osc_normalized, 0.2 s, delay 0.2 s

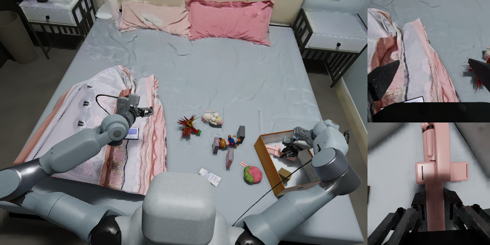R 494 -516 17, 7 26 -96, 97 -25 0, 27. L 551 226 286, 82 -8 -57, -11 -99 -1, 101. Camera -95 -9 1115, 56 3 -83, 8 -100 2

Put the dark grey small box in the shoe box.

[-0.001, -0.001, 0.050, 0.000, 0.000, 0.000, 0.17, 0.000, 0.000, 0.000, 0.000, 0.000, 0.000, -1.00]
